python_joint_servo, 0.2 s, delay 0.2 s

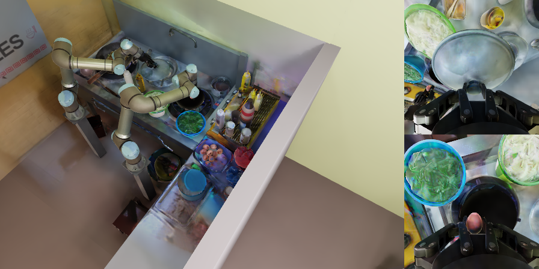R joints 77 -66 81 -105 -90 -2, 663 -383 197, 0 0 -100, 17 99 0, 42. L joints 46 -76 89 -138 -84 -8, 629 -13 336, 48 -31 -82, 55 84 0, 41. Camera -435 -1386 1998, 41 34 -85, 64 -77 0
right.servo_j([1.349, -1.160, 1.410, -1.832, -1.577, -0.039])
right.gripper.move(0.042)
left.servo_j([0.805, -1.326, 1.547, -2.405, -1.474, -0.141])
left.gripper.move(0.041)

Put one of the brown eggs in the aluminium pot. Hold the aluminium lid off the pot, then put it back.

right.servo_j([1.461, -0.958, 1.265, -1.885, -1.578, -0.147])
right.gripper.move(0.040)
left.gripper.move(0.001)
